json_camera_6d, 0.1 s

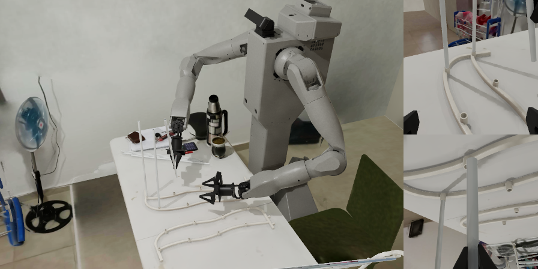R -138 168 1985, -5 100 -5, 99 5 -11, 8. L 7 278 1905, -97 3 22, 17 -56 81, 89. Camera 1421, 0 -83 -56
{"right": {"position": [-0.138, 0.168, 1.985], "rotation": [0.108, 0.054, 0.993, 0.993, 0.048, -0.111], "gripper": 0.008}, "left": {"position": [0.007, 0.278, 1.905], "rotation": [-0.148, -0.828, -0.541, 0.171, -0.560, 0.811], "gripper": 0.089}}

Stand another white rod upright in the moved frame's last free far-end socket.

{"right": {"position": [-0.142, 0.187, 1.961], "rotation": [0.012, 0.079, 0.997, 1.000, -0.014, -0.011], "gripper": 0.000}, "left": {"position": [0.007, 0.278, 1.905], "rotation": [-0.147, -0.828, -0.541, 0.171, -0.560, 0.810], "gripper": 0.090}}
